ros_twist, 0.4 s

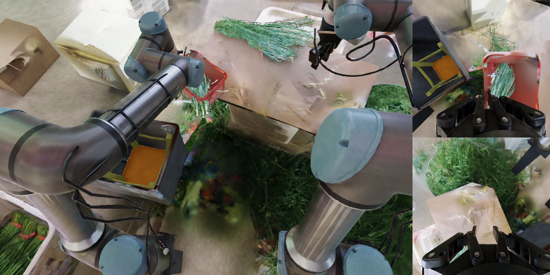R 639 -283 231, -1 1 -100, -66 75 1, 47. L 626 219 152, 9 -6 -99, 74 -67 11, 10. Camera -2 3 935, 44 12 -89, 5 -99 -11

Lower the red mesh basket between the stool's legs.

right_twist: {linear: {x: 0.000, y: 0.000, z: 0.000}, angular: {x: 0.00, y: 0.00, z: 0.00}}
right_gripper: {position: 0.046}
left_twist: {linear: {x: -0.128, y: 0.236, z: -0.018}, angular: {x: 0.04, y: 0.01, z: -0.87}}
left_gripper: {position: 0.000}
